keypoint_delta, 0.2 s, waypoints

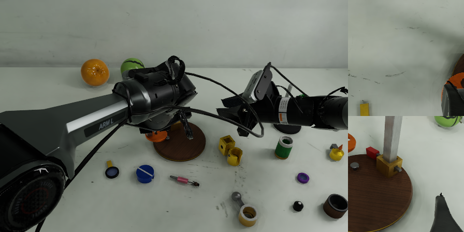R 126 450 526, -78 38 50, 47 -18 87, 25. L -48 448 461, -21 85 49, 96 9 27, 12. Camera 527, 1 67 74, 100 -1 0

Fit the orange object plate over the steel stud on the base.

R500500500502500503498501496 L521513489484483519508488522
